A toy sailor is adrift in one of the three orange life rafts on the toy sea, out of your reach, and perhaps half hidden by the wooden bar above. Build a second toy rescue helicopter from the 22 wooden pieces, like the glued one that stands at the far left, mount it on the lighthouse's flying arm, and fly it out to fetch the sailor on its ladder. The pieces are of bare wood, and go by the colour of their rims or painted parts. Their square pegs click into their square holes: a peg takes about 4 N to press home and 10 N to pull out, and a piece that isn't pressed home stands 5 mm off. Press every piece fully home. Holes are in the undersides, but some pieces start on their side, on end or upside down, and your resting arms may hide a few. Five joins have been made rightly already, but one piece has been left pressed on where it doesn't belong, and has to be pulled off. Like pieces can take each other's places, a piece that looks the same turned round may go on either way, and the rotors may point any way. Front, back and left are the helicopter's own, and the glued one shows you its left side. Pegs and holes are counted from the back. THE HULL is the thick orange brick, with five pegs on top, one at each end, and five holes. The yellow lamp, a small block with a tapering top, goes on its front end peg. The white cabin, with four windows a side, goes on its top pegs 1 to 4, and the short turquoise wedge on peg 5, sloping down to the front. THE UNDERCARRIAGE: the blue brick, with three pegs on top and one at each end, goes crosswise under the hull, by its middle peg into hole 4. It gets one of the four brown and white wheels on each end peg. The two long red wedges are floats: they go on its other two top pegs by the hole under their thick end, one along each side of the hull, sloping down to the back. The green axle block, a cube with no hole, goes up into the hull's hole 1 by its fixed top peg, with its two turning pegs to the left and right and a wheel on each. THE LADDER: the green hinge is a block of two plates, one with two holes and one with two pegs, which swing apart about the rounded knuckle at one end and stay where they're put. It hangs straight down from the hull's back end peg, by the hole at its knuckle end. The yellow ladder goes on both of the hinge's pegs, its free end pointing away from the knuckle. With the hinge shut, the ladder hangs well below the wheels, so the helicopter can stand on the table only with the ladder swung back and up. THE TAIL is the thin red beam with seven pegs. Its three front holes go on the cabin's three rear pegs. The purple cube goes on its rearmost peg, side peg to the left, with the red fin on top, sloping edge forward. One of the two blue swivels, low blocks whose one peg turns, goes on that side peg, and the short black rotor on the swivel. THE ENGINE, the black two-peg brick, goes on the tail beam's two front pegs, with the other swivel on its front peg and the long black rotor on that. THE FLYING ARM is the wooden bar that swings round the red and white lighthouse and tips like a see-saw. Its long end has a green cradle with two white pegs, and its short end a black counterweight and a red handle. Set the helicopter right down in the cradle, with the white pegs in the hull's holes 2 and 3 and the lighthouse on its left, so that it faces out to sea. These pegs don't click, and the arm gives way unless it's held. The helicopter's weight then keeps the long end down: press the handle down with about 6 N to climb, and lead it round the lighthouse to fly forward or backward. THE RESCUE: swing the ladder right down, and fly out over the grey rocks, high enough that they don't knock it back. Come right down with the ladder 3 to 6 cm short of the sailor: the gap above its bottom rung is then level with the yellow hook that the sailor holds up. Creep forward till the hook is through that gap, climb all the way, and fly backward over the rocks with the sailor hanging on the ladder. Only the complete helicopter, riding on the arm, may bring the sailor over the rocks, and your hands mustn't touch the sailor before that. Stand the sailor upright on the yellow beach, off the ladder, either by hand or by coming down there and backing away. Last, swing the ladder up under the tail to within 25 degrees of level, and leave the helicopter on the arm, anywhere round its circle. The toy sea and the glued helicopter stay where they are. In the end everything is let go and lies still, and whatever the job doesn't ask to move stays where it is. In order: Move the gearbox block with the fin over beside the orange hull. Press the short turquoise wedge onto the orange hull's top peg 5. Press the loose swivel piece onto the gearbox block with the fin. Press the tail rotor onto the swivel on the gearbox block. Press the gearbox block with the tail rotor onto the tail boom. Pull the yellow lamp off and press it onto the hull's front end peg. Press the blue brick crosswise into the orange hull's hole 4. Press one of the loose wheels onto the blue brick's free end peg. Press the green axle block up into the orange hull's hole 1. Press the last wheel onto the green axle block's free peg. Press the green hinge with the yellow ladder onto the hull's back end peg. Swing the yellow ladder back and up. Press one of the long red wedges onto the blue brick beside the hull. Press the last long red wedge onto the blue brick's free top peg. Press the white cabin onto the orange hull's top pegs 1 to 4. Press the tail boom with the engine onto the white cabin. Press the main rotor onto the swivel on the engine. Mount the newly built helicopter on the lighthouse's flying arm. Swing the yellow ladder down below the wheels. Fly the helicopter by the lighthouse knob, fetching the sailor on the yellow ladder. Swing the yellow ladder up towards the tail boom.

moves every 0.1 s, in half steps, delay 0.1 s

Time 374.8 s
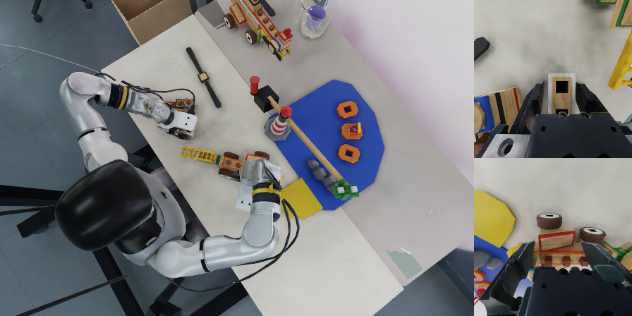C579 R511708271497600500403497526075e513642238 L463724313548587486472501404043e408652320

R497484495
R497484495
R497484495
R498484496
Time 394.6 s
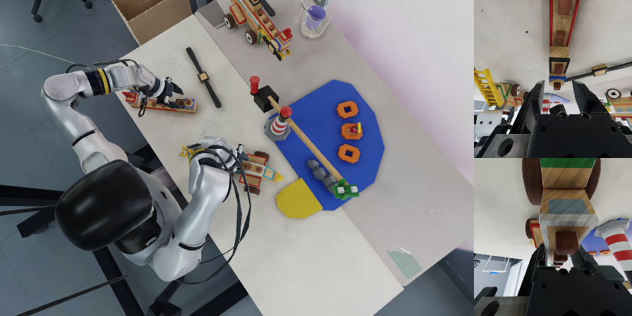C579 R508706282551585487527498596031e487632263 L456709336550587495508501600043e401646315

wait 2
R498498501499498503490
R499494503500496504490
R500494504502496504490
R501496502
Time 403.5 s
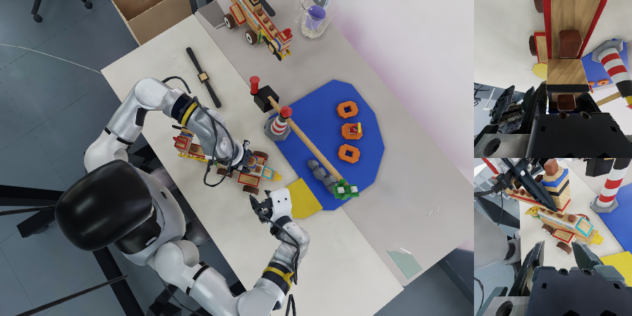C579 R515691262457560568590530530043e508639203 L511690280547587485528501596032e456639311

L491514500
L495516498
L496514500
L496510502
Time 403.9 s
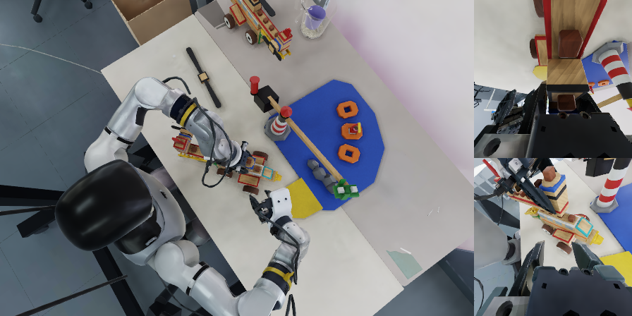C579 R515691262457560568590530530043e508639203 L510692280547587486529500596032e456640312

L497508499
L497508499
L496508500
L496506500
L497504499
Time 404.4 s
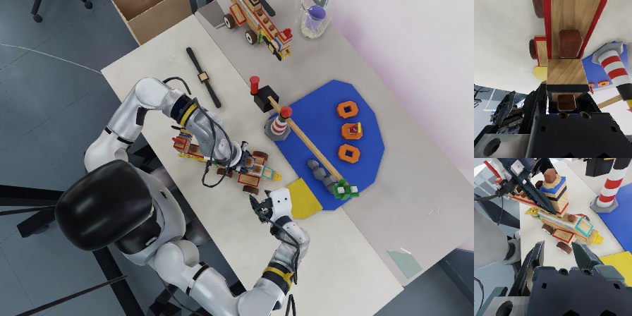C579 R515691262457560568590530530043e508639203 L510692280547587486529500596032e456640312

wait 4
L500504500
L500506500
L500506500
hold
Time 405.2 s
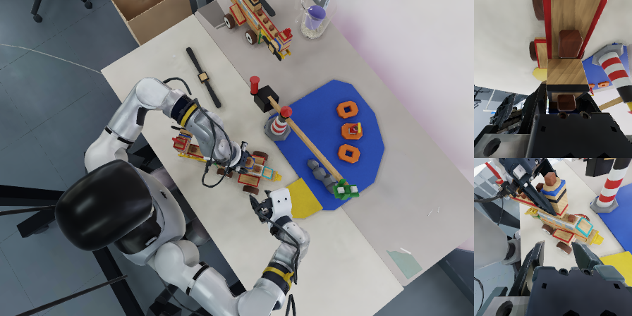C579 R515691262457560568590530530043e508639203 L510693281547587486528500596032e456641312

L500504500
hold
L499504498
L499504498
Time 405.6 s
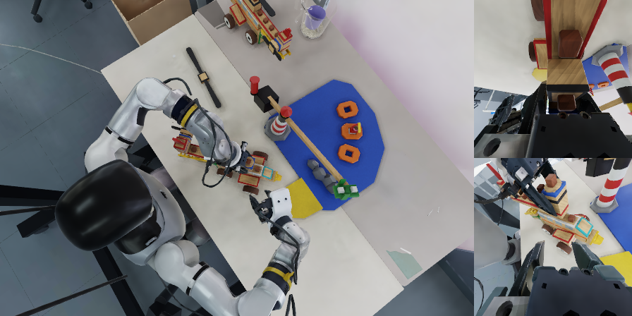C579 R515691262457560568590530530043e508639203 L510694281547587486528500596032e456641312

L496504497
L493506499
L495508498
L497506499
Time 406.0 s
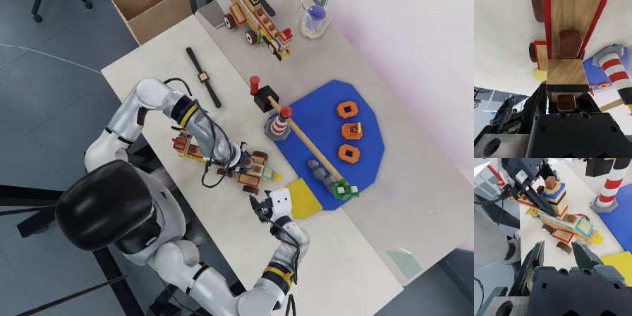C579 R515691262457560568590530530043e508639203 L509694281547587486528500596032e455642312

L497504499
hold
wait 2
L496516500500500504490
L491530500500502509490
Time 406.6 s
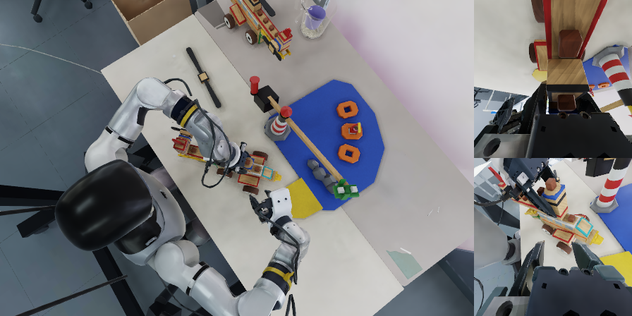C579 R515691262457560568590530530043e508639203 L509695281547587486528500596032e456642312

L488534499500502509490
L485540501499502512490
L485534501499500512490
L487528500499500514490
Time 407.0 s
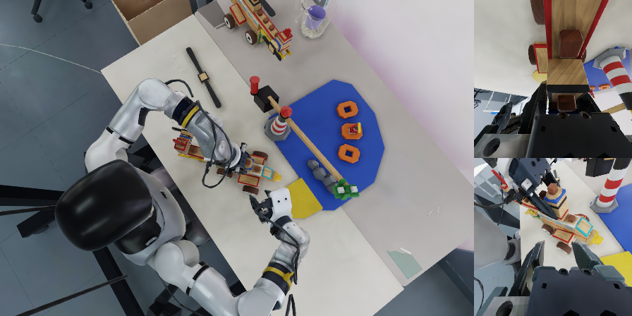C579 R515691262457560568590530530043e508639203 L509697281546587486529500596032e456643312

L488524499503500510490
L486524499507500505490
L484524499500500504490
L485522501493500504490
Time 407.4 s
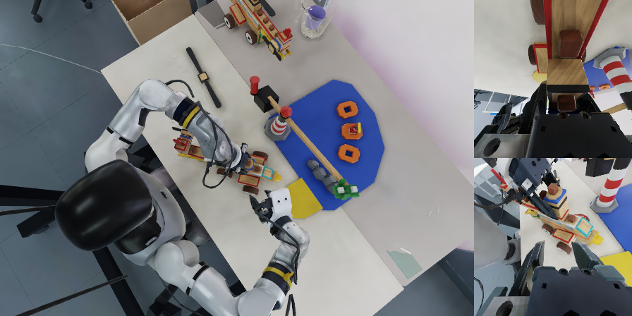C579 R515691262457560568590530530043e508639203 L509697280546588487528499596032e456643312

L486524499495502507490
L486524496501504511490
L490514498502502508490
L496504497500502504490
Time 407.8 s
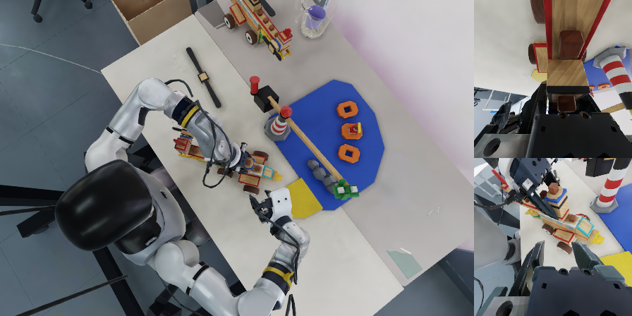C579 R515691262457560568590530530043e508639203 L510697281548587486528500596032e456643313

L499496498501500502490
L500490500503500501490
L500490500
L500492500
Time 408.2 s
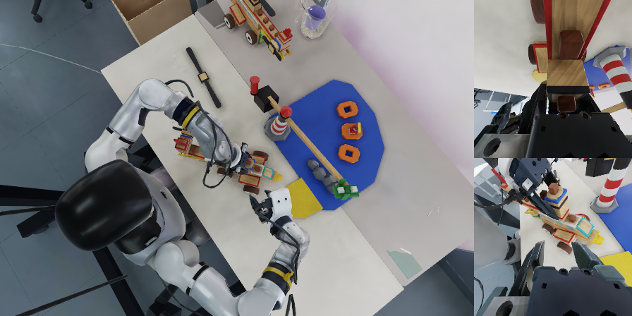C579 R515691262457560568590530530043e508639203 L510696281547587487529499596032e456643312

L500494500
L502494499
L502494499
L502494499
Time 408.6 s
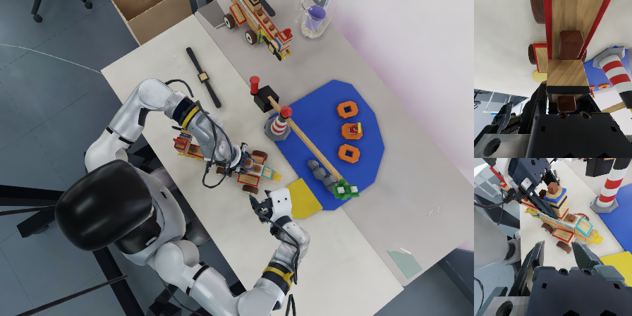C579 R515691262457560568590530530043e508639203 L509696281546588487529499596032e456642312

L502496499
L502496499
L503496501
L503496501
L502496499
L503496501
L504498498
L504498498
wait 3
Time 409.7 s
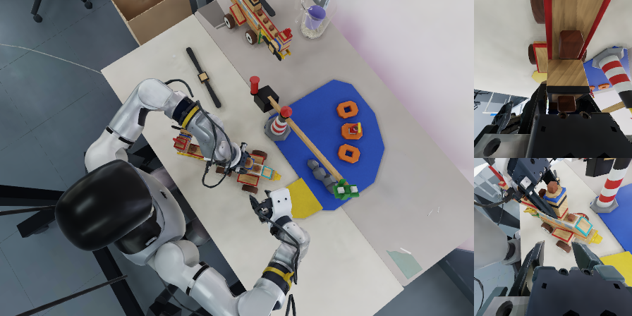C579 R515691262457560568590530530043e508639203 L509696281546588487529499596032e456642312

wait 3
L500502500
L500504500
L500504500500500500514
L498504501500500500513
L496504502498500501511
